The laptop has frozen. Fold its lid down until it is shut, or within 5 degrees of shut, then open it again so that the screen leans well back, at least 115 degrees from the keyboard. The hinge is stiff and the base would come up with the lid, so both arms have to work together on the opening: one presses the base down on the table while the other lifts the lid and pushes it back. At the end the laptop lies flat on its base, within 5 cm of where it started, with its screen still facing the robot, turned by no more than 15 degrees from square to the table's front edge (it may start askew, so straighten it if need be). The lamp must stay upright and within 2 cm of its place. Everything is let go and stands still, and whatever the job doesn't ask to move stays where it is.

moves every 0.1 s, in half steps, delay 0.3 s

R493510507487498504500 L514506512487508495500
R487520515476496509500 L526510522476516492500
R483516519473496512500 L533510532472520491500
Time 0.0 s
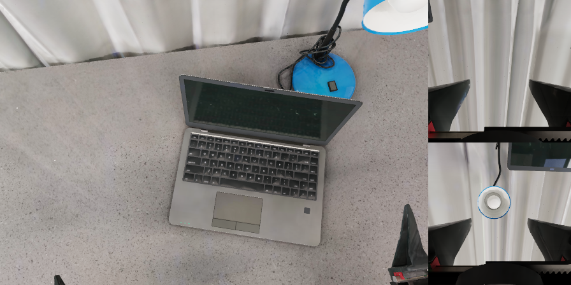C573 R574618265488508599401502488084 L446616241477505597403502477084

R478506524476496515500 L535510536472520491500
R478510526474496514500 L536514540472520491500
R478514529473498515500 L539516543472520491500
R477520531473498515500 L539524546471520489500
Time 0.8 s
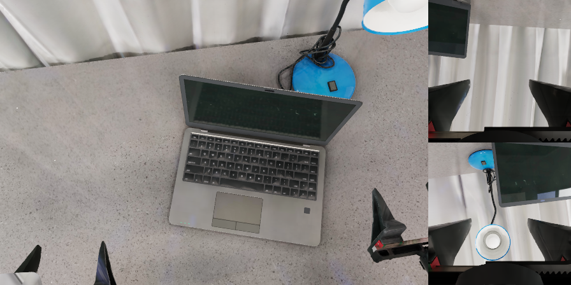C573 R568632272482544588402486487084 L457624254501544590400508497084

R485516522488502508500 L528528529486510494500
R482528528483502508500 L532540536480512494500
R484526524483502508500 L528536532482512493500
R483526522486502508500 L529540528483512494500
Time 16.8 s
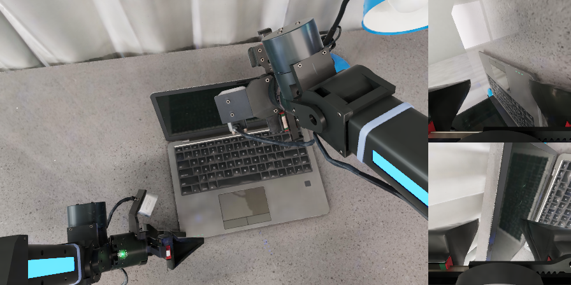C573 R523642321483582554530557423062 L493679257589543517455587519083

R497518506 L486532497495498518500
R496514504 L486532497495498518500
R496508501 L486532497495498518500
R497504500 L486532497495498518500
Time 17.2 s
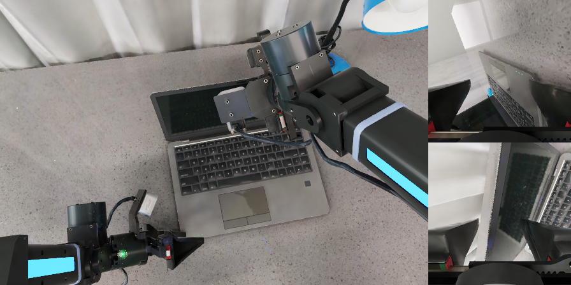C573 R523645322483582555530557423062 L493679257589543517455587519083

R497504500 L486530497495498518500
R497504500 L486530497495498518500
R496502501 L486532497495498518500
L486532497495498518500
L486532497495498518500
L486532497495498518500
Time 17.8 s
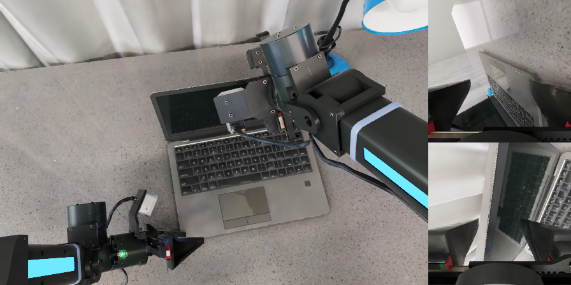C573 R523646322483582554530557423062 L493679257589543517455587519083

L486530497497498517500
L486532497495498518500
R503500472504500502490 L484532498495498518500
R508500442507500504490 L483534497495498518500
R510498438508500503494 L483536497497498517500
R509502431507498502491 L482538495498498518500
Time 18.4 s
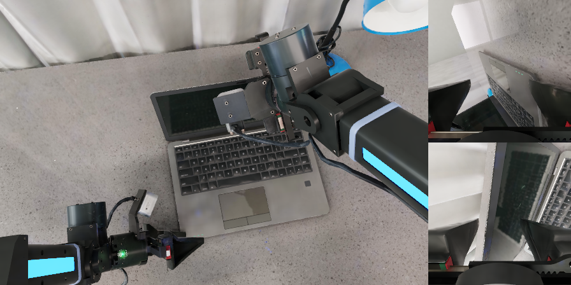C573 R523646322482582554529557423062 L493679257589543517455587519083

R510512418503498500491 L482540495497498520500
R509514428500498500494 L482540495497498523500
R509522428500498500491 L482540495497498523500
R510528421500498500492 L482542495497498523500
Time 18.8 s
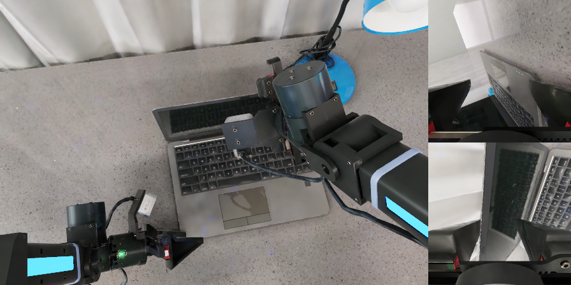C573 R525645313480577560527563427050 L492679257590541517456588519082

R509528431499498499495 L483540497497498523500
R510536432499498499493 L482540498495498524500
R510544427501498499493 L483542497495498524500
R510542432499498499495 L482542495495498524500
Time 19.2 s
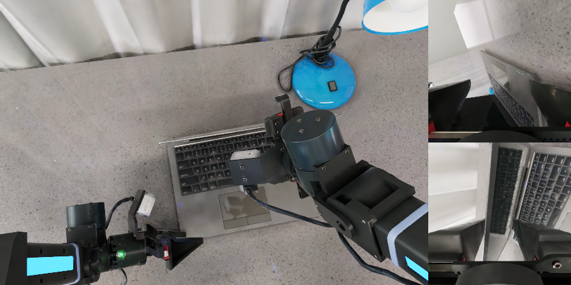C573 R527647299479574563525567430040 L492679257590540517457588519082

R511548437500498500492 L483540497495498524500
R514554437501498501493 L483540497495498524500
R514546448 L483542497495498524500
R514550454501498499493 L482542495495498524500
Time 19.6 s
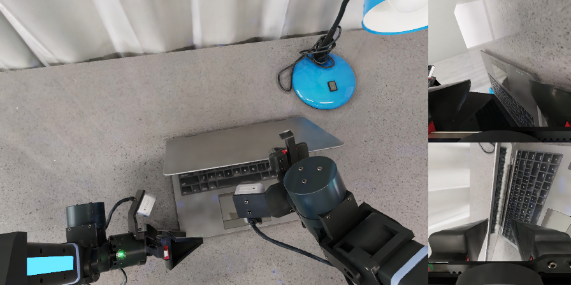C573 R529653289478572566525570433032 L492679257590540517457588519082

R514558454504500499494 L482542495495498524500
R514552456 L483540497495498524500
R512552463501500499500 L483540497495498524500
R511558465 L482542495495498524500
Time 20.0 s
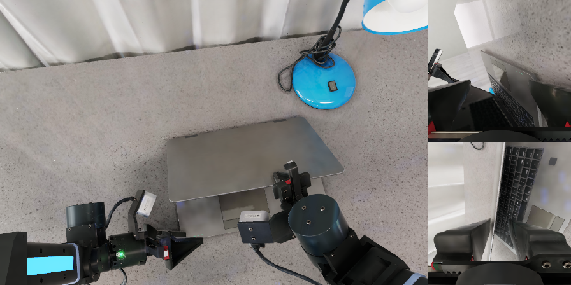C573 R530661280476569569524573436025 L492679257590540517457588519082

R511548471 L483542497495498524500
R509540478503502500495 L483540497495498524500
R509542483504502502495 L483540497495498524500
R507540482 L482542495495498524500
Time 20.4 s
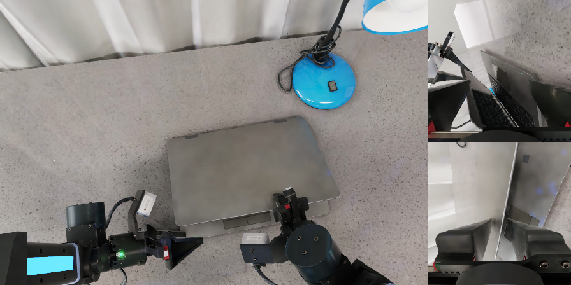C573 R531671273476568569525573436023 L492679257590540517457588519082

R509532486 L482542495495498524500
R509530486501500499500 L483540497495498524500
R509528489 L483540497495498524500
R509524489 L482542495495498524500
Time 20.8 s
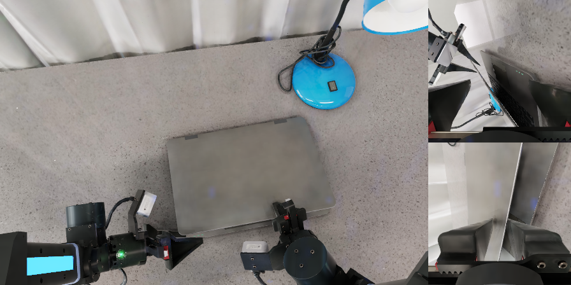C573 R532677271476566571524575438020 L492679257590540517457588519082

R507518490 L482542495495498524500
R509518492 L483540497495498524500
R509520492 L483540497495498524500
R507522490 L482542495495498524500
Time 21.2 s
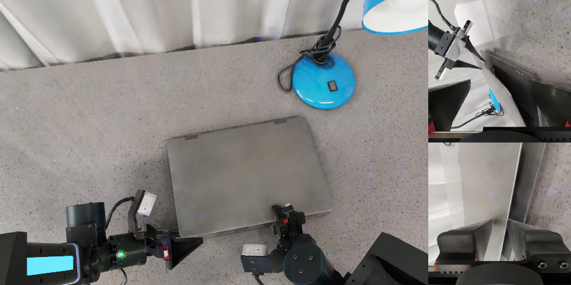C573 R532682270475565572522576439021 L492679257590540517457588519082

R507524490497498494506 L483542497495498524500
R509518492497498494500 L483542497495498524500
R507512493497498494500 L483540497495498524500
R506510492497498494500 L483540497495498524500
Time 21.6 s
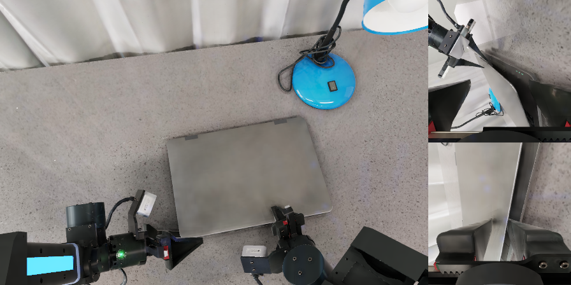C573 R532684270475564572521577440022 L492679257590540517457588519082

R506510492497498494500 L483542497495498524500
R507508493496498493500 L483542497495498524500
R507508493496498493500 L482540495495498524500
R506508492496498493500 L482540495495498524500
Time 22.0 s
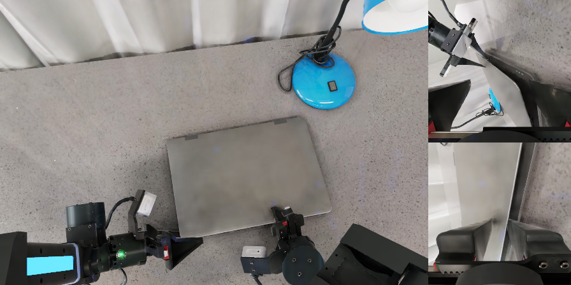C573 R532685270474564573521577440022 L492679257590540517457588519082

R507508493497498494500 L482542495495498524500
R509508492497498494500 L482542495495498524500
R500496503497498494490 L483540497495498524500
R493484513499498496490 L483540497495498524500
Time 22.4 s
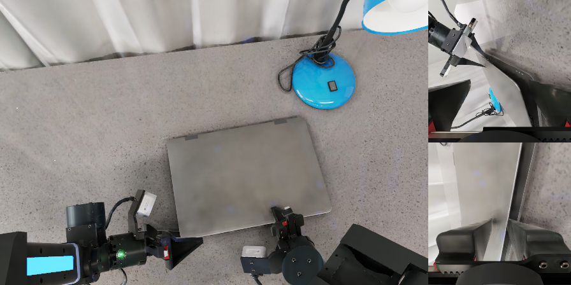C573 R532685270475564573521577440022 L492679257590540517457588519082

R491480514 L483542497495498524500
R490476515504498499490 L483542497495498524500
R491462517510498499490 L483540497495498524500
R490446518514498500490 L482540495495498524500
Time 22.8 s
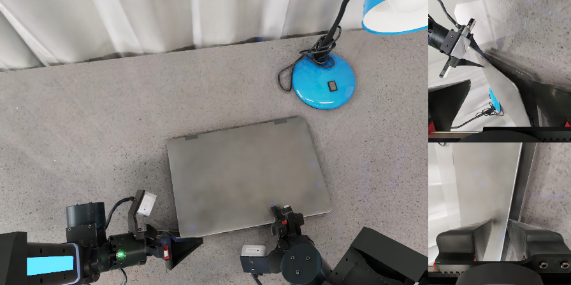C573 R532684270475565572522576438022 L492679257590540517457588519082

R488428522518498505490 L482542495495498524500
R489414529522498506490 L482542495495498524500
R488406537520498506491 L483540497495498524500
R485398545515500505492 L483540497495498524500
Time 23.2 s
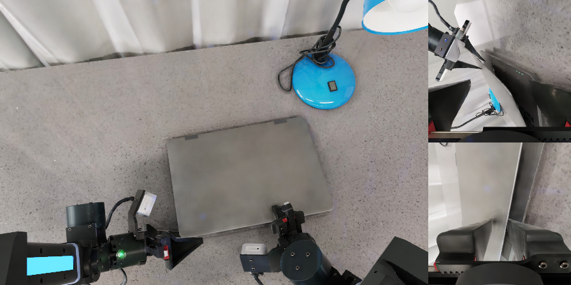C573 R532681270476567570523574437021 L492679257590540517457588519082

R482392559508500503504 L482542495495498524500
R480390569504502502500 L482542495495498524500
R480388586503502503510 L482540495495498524500
R482386600506502503505 L482542495495498524500
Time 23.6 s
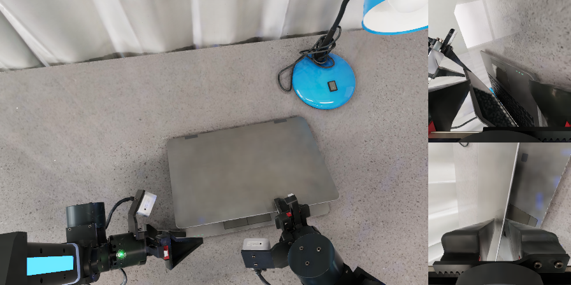C573 R531669273475566571525575439015 L492679257590540517457588519082

R479392608510502504507 L482542495495498524500
R481406604508502503500 L482540495495498524500
R481424599508502503507 L482540495495498524500
R482436594508502500500 L482540495494498522500
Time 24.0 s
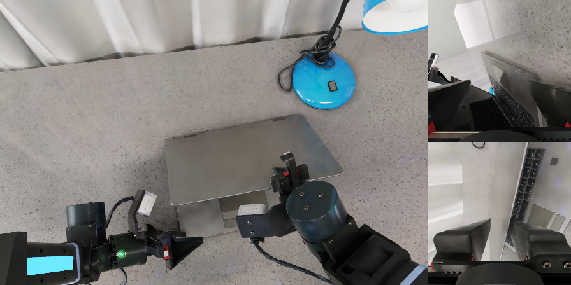C573 R529655285476572565526569433027 L492679257590540517457588519082

R485444586510502502500 L482540495494498522500
R485448589511502503505 L482540495495498524500
R485454594510502502505 L482540495497498523500
R487458587510502502500 L482542495497498523500
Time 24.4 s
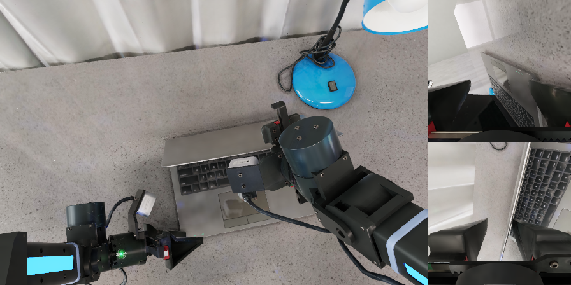C573 R525647299477575562527566430036 L492679257590541517457588519082

R488470583508502500505 L482540495495498524500
R487476587508502500505 L482540495495498524500
R488480580510502502500 L482542495495498524500
R490490576514500503500 L482542495495498524500
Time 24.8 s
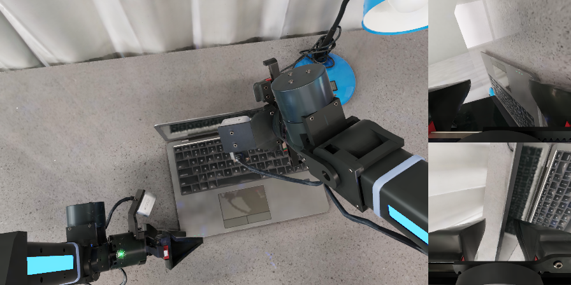C573 R522643313477576561527565429042 L492679257590540517457588519082

R490496582517500503500 L482540495495498524500
R493496573517502503500 L482540495495498524500
R494502564516502502500 L482542495495498524500
R494504558516502502500 L482542495495498524500
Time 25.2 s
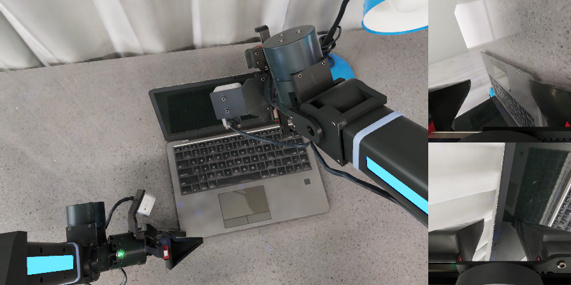C573 R520643326476574563526567431046 L492679257590540517457588519082

R495504555516502502500 L482540495495498524500
R498500538511500500500 L482540495495498524500
R501500533510500502500 L482542495495498524500
R501500530510502502500 L482542495495498524500
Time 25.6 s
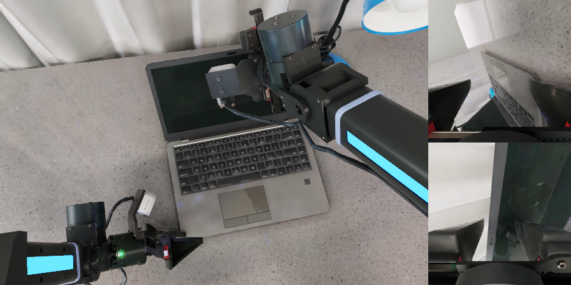C573 R518645336475570567525572435046 L492679257590540517457588519082

R502500531510502502500 L482540495495498524500
R501500527508502500500 L482540495495498524500
R502498523508502500500 L482542495495498524500
R502498523508502500500 L482542495495498524500
